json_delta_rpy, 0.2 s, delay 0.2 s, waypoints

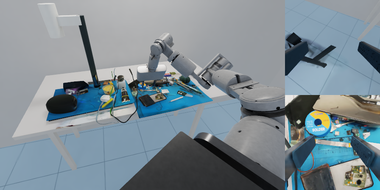R 560 -575 55, 37 -24 -90, -54 -84 0, 67. L 516 411 -230, 74 0 -67, 2 -100 2, 94. Base. Head -43 38. Camera 40 -39 551, 58 -54 -61, -68 -73 0

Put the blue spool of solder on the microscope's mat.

{"right": {"position": {"x": 31.9, "y": 19.2, "z": -1.2}, "rotation": {"roll": -4.6, "pitch": -7.5, "yaw": 5.3}, "grip": 0.72}, "left": {"position": {"x": 0.0, "y": 0.1, "z": 0.0}, "rotation": {"roll": -0.1, "pitch": 0.0, "yaw": -0.1}}, "head": {"pan": 0.4, "tilt": 0.0}}
